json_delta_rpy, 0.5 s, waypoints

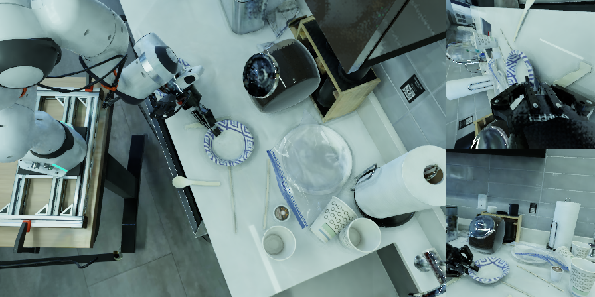R 495 51 23, 59 -59 -55, -39 39 -83, 21. Camera 533 -333 1071, -1 30 -95, 100 2 0

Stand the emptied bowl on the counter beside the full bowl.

{"arm": {"position": {"x": 3.2, "y": -2.7, "z": -2.8}, "rotation": {"roll": -0.1, "pitch": 0.0, "yaw": 0.1}, "grip": 0.15}}
